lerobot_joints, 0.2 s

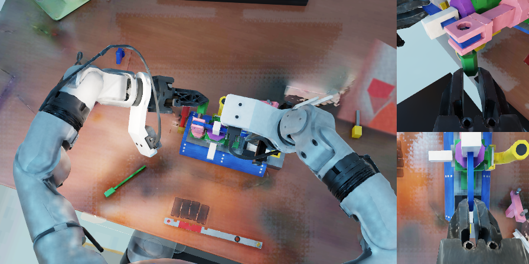R joints -84 -45 83 9 50 34 48, 304 -35 111, 0 45 -90, 100 -1 0, 6. L joints -66 52 -67 40 58 -59 19, 346 69 111, 27 -83 -49, 11 53 -84, 16. Camera 97 3 961, 22 6 -97, 26 -96 0
{"right_j1.pos": -83.9, "right_j2.pos": -45.2, "right_j3.pos": 82.9, "right_j4.pos": 9.0, "right_j5.pos": 50.5, "right_j6.pos": 34.4, "right_j7.pos": 48.4, "right_grip.pos": 7, "left_j1.pos": -66.2, "left_j2.pos": 52.5, "left_j3.pos": -66.6, "left_j4.pos": 40.0, "left_j5.pos": 57.8, "left_j6.pos": -59.2, "left_j7.pos": 18.9, "left_grip.pos": 19}

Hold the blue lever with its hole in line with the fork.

{"right_j1.pos": -84.0, "right_j2.pos": -45.2, "right_j3.pos": 83.0, "right_j4.pos": 9.1, "right_j5.pos": 50.4, "right_j6.pos": 34.3, "right_j7.pos": 48.2, "right_grip.pos": 3, "left_j1.pos": -68.3, "left_j2.pos": 49.9, "left_j3.pos": -68.2, "left_j4.pos": 45.7, "left_j5.pos": 61.2, "left_j6.pos": -63.1, "left_j7.pos": 23.7, "left_grip.pos": 10}
